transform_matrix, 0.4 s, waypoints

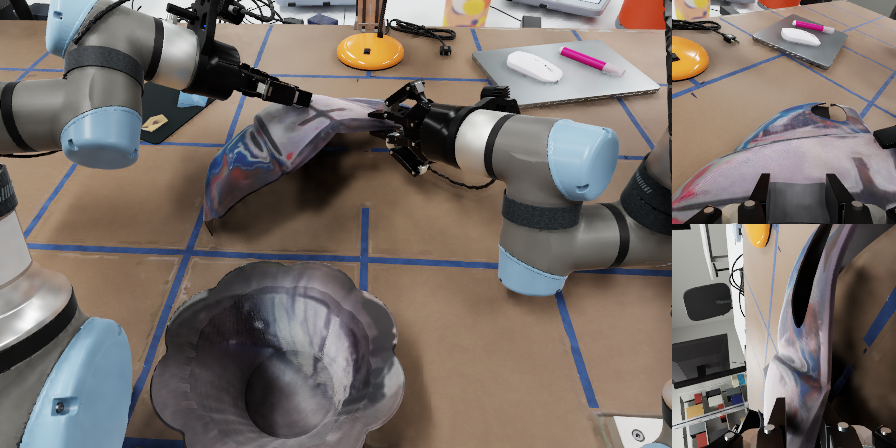R 506 -14 87, 67 66 -34, -33 -15 -93, 22. L 544 109 106, 41 -75 -51, -78 -58 23, 39. Camera -68 11 481, 68 5 -73, 6 -100 -1
right matrix: 0.664 -0.331 0.670 0.506 -0.738 -0.150 0.657 -0.014 -0.117 -0.932 -0.344 0.087; gripper: 0.022
left matrix: 0.472 -0.780 0.411 0.544 -0.304 -0.581 -0.755 0.109 0.827 0.231 -0.512 0.106; gripper: 0.039

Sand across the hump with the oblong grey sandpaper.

right gripper: 0.000
left matrix: 0.417 -0.802 0.428 0.531 -0.241 -0.552 -0.798 0.127 0.876 0.229 -0.424 0.102; gripper: 0.000
